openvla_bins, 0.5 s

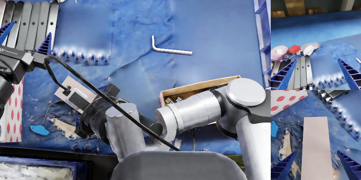R -141 42 823, -49 -22 84, 58 -80 13, 103. L -266 -152 689, 31 -85 42, 95 29 -11, 103. Camera 865, -4 -19 -98

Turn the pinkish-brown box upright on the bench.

126 128 137 128 128 128 255 128 128 128 128 128 128 255
